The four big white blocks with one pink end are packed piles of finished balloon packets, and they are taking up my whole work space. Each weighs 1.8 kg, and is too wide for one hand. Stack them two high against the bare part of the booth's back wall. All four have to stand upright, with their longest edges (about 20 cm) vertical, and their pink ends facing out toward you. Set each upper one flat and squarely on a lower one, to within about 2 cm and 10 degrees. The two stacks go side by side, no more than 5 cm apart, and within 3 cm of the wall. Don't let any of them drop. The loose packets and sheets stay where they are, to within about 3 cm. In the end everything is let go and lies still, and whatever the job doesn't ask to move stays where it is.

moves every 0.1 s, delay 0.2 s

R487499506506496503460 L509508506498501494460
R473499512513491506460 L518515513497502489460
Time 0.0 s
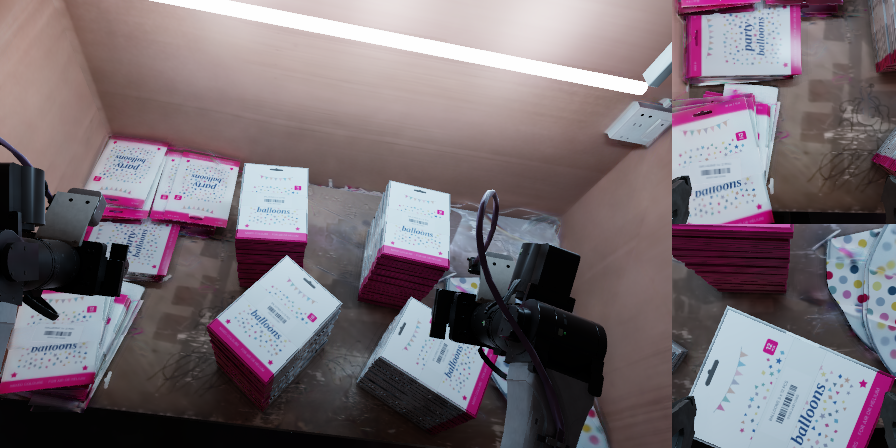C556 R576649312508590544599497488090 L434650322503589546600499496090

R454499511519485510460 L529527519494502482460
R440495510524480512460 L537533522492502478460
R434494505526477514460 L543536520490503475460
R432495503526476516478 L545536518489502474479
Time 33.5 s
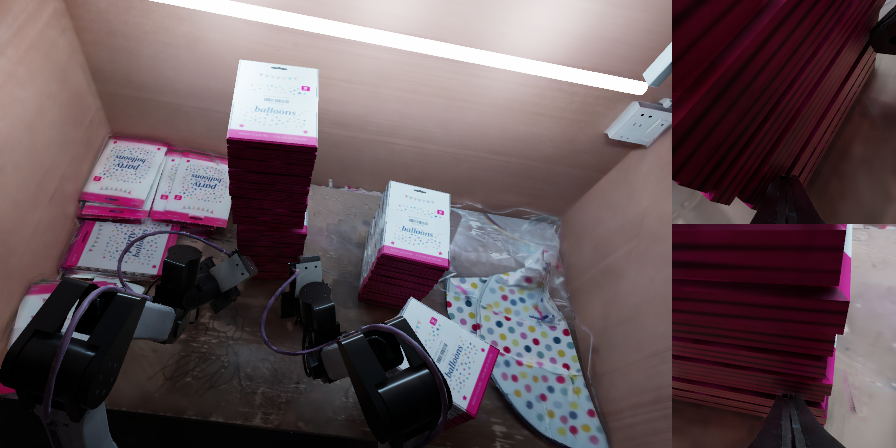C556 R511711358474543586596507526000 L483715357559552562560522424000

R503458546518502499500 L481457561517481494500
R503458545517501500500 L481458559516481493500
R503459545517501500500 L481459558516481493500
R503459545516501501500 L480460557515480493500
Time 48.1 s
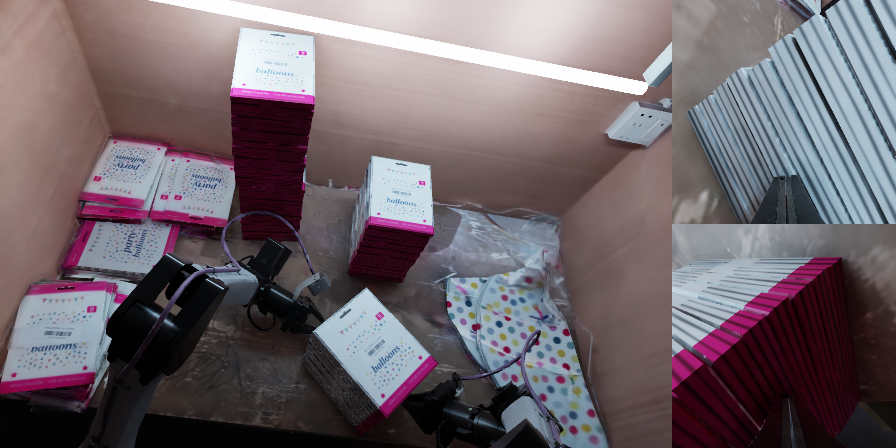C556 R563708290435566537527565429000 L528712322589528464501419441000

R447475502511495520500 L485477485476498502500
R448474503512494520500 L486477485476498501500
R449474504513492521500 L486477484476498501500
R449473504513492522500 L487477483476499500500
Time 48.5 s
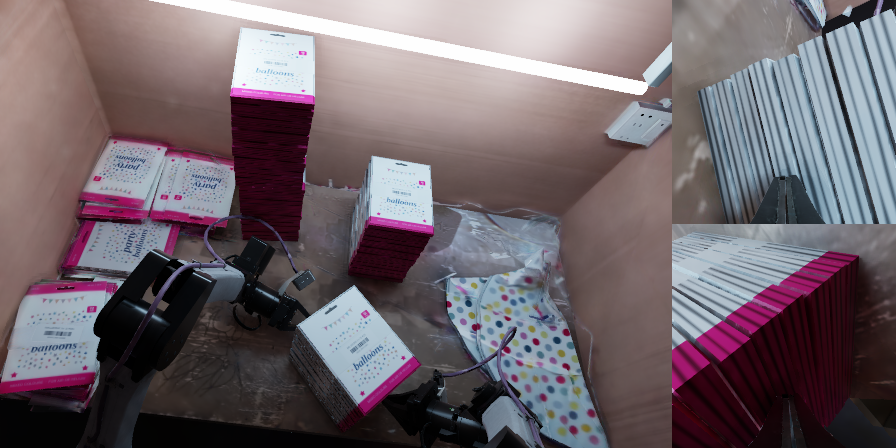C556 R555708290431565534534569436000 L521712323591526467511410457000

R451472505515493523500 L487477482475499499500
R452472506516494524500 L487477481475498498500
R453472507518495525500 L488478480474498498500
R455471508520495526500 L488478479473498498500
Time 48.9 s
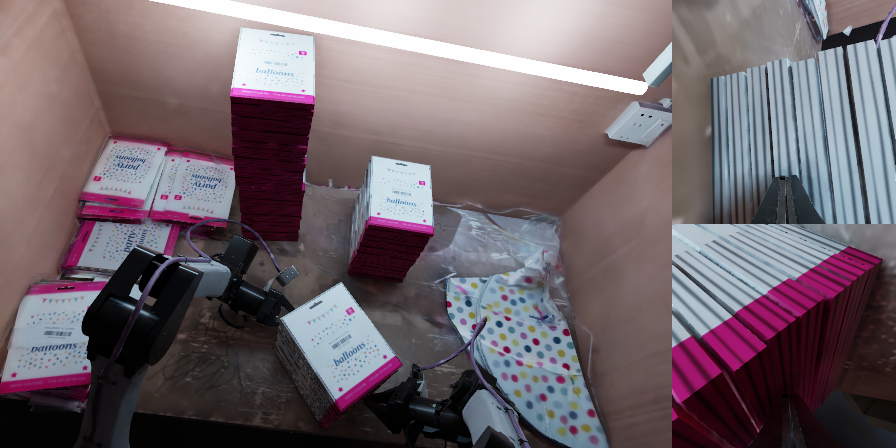C556 R545709290425560527539573444000 L515712325592525471517405472000

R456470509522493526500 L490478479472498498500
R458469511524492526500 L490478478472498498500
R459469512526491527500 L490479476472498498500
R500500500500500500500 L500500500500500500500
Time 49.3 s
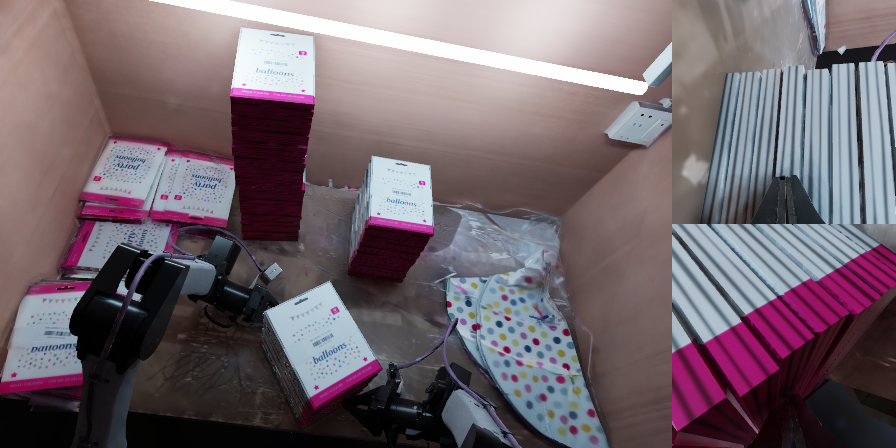C556 R535710288417552522538580454000 L508712326594522475520403488000

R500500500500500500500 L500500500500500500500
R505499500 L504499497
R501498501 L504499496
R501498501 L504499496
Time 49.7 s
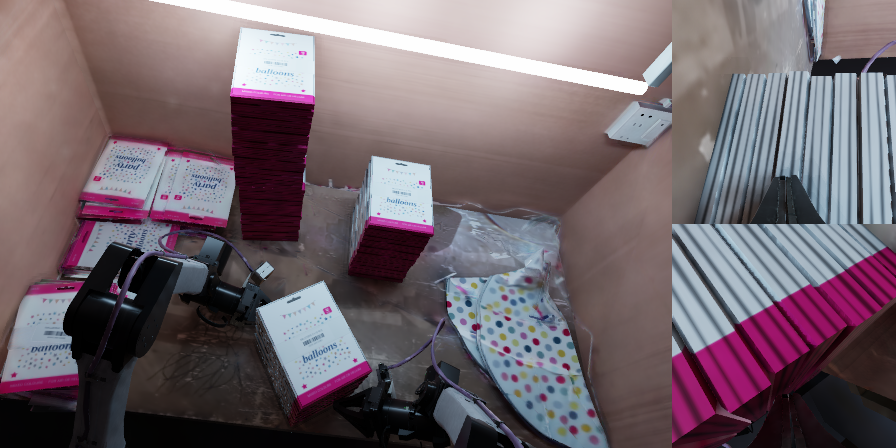C556 R534710288416551520538581454000 L506712327595522477520402492000

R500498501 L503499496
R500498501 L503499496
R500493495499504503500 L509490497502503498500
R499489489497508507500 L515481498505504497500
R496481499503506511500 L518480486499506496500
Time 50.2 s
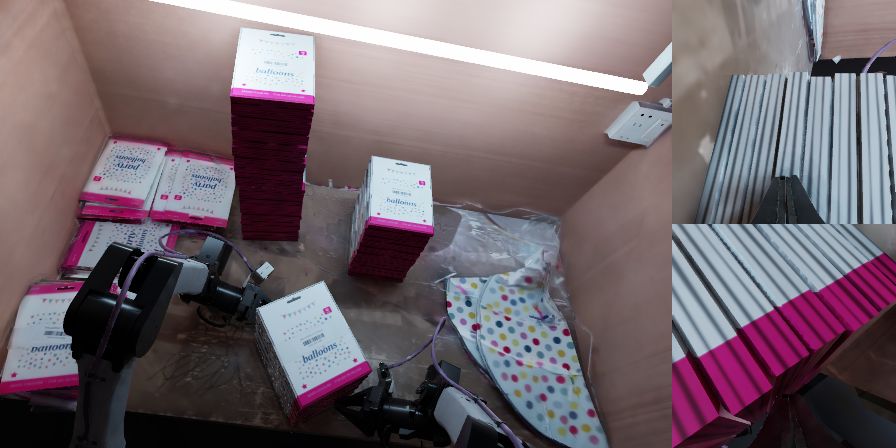C556 R534710288417551521538580454000 L507712327595522477520402491000

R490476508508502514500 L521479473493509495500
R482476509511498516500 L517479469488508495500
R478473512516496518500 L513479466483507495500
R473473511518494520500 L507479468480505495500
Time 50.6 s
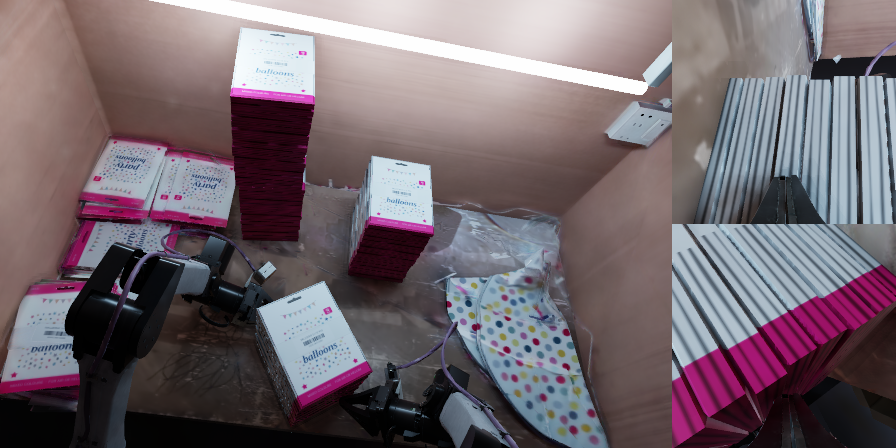C556 R536708290417550526535582455000 L508712327595522476520402491000

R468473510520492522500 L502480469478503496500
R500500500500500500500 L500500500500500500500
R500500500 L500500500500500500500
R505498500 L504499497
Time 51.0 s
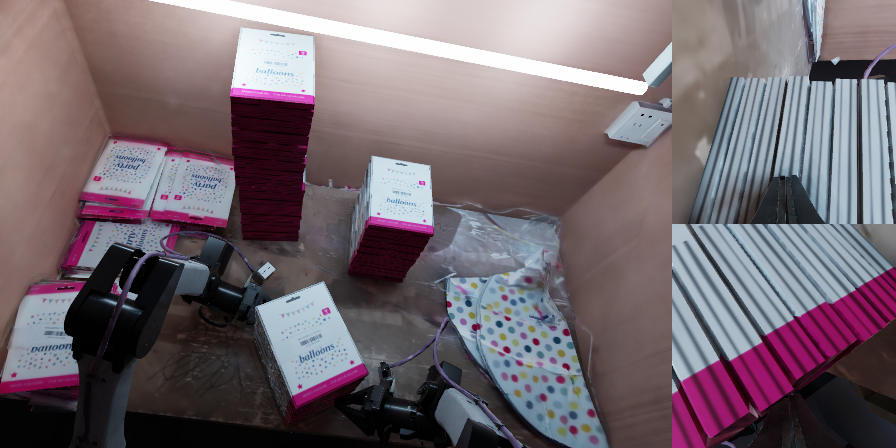C556 R532709289415548521536583458000 L507712327595521478521402495000

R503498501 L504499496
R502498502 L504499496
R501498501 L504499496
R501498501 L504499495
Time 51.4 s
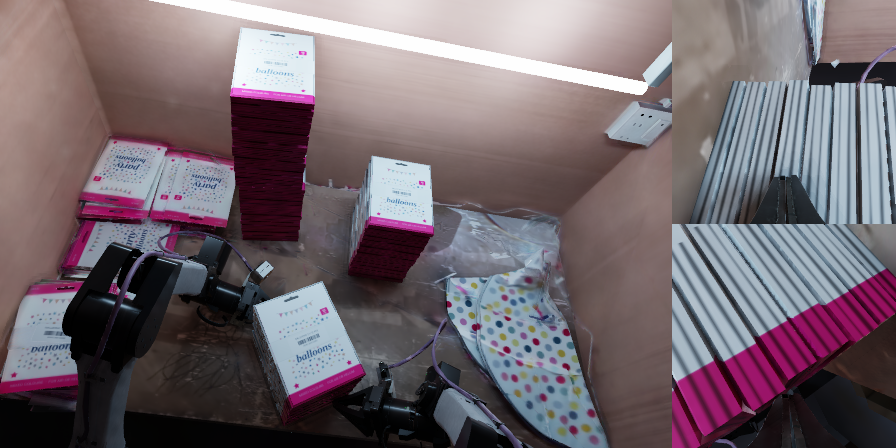C556 R533709289415548522535582456000 L507712328595521478520402494000

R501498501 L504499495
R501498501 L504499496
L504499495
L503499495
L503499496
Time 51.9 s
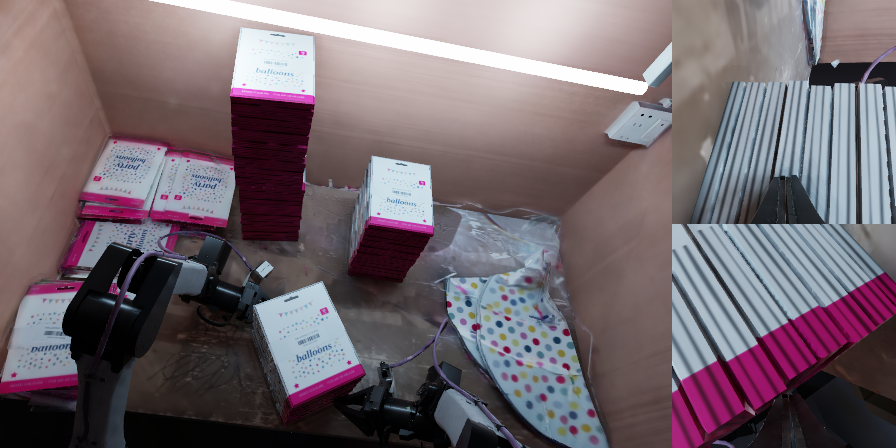C556 R534709289416549523536583457000 L507712328595521478520402494000

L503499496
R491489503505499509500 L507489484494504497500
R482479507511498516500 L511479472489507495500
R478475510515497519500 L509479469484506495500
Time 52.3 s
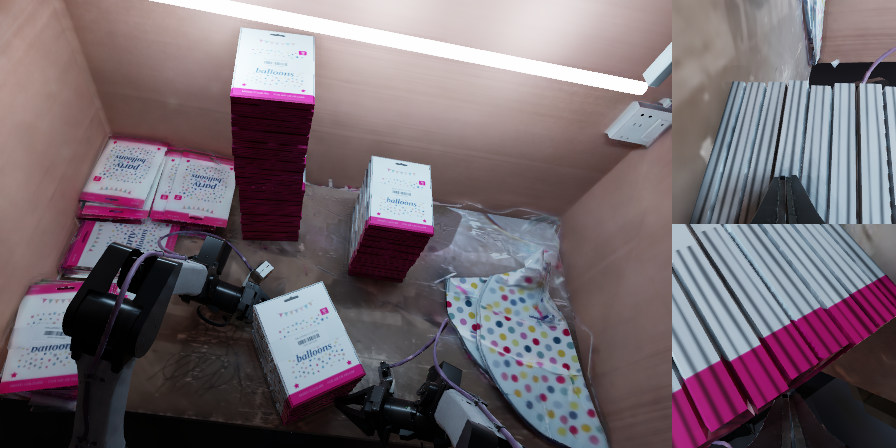C556 R534709289416549523537583458000 L507712328595521478520402494000

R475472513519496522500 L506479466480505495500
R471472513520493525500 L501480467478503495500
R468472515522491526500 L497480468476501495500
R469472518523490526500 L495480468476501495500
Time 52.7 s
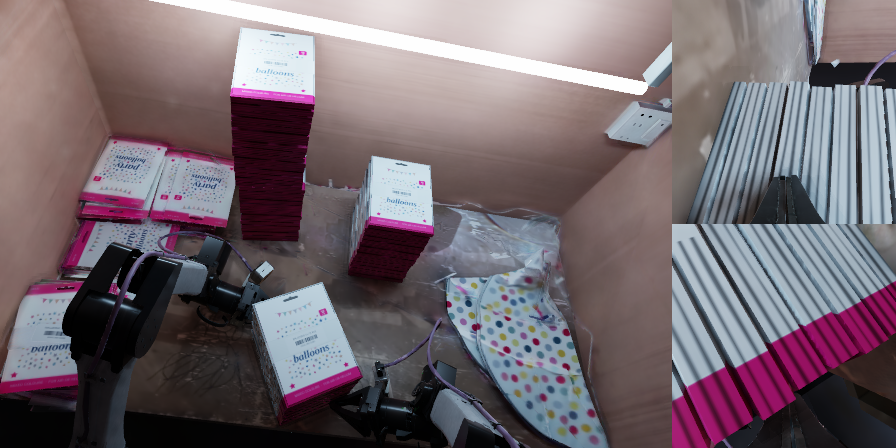C556 R530709288413545519536585462000 L506712327595521478521402496000

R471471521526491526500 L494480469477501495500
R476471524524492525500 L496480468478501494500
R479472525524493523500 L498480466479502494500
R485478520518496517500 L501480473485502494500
